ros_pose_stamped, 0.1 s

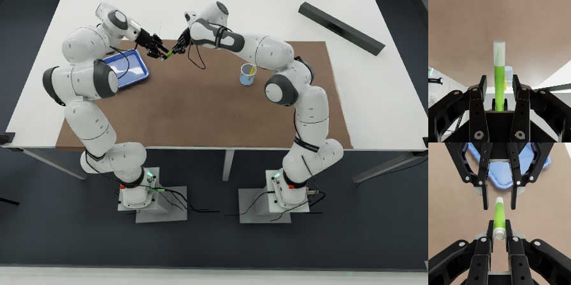R 592 203 239, 5 70 -71, 100 -8 -1, 17. L 596 257 210, -6 -71 -70, 100 -8 0, 42. Camera -318 -5 1105, 41 0 -91, 0 -100 0
right_pose: {position: {x: 0.5918, y: 0.2027, z: 0.2391}, orientation: {x: -0.680, y: -0.627, z: -0.276, w: 0.260}}
right_gripper: {position: 0.0171}
left_pose: {position: {x: 0.5957, y: 0.2567, z: 0.2096}, orientation: {x: 0.677, y: 0.626, z: -0.285, w: 0.262}}
left_gripper: {position: 0.0420}

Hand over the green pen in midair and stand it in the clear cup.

right_pose: {position: {x: 0.5923, y: 0.1371, z: 0.2657}, orientation: {x: -0.693, y: -0.636, z: -0.244, w: 0.236}}
right_gripper: {position: 0.0004}
left_pose: {position: {x: 0.5994, y: 0.3178, z: 0.2325}, orientation: {x: 0.710, y: 0.606, z: -0.265, w: 0.243}}
left_gripper: {position: 0.0421}
